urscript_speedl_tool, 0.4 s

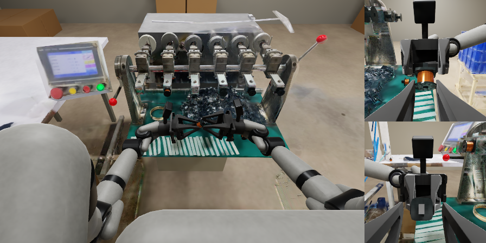R 85 465 449, -99 -13 2, 1 2 100, 44. L 50 478 448, 99 -11 0, 0 -1 -100, 24. Base. Camera 629, 0 71 70, 100 0 0

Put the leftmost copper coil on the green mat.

speedl(in_tool([0.003, 0.003, 0.002, -0.02, 0.00, -0.01]), a=5) # right
rq_move(172) # right
speedl(in_tool([0.000, 0.000, 0.000, 0.00, 0.00, 0.00]), a=5) # left
rq_move(202) # left
set_base([0.000, 0.000, 0.000])
